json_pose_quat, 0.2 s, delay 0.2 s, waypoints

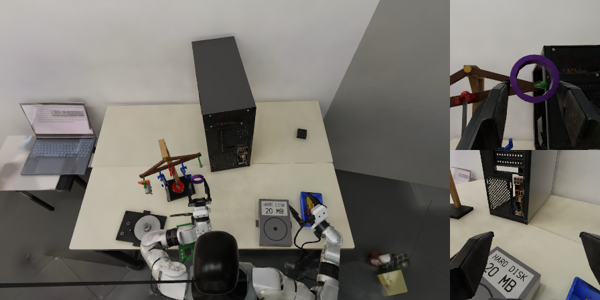R 280 -296 186, 85 52 -8, 52 -85 4, 81. L 309 75 312, 80 10 60, 14 -99 -2, 43. Camera -83 -37 1147, 53 2 -85, -1 -100 -3
{"right": {"position": [0.280, -0.296, 0.186], "rotation": [0.171, -0.703, -0.213, -0.657], "gripper": 0.081}, "left": {"position": [0.309, 0.075, 0.312], "rotation": [0.067, -0.448, -0.022, -0.891], "gripper": 0.043}}

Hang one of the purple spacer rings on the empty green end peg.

{"right": {"position": [0.280, -0.296, 0.185]}, "left": {"position": [0.316, 0.062, 0.318], "rotation": [0.110, -0.403, -0.045, -0.908], "gripper": 0.000}}
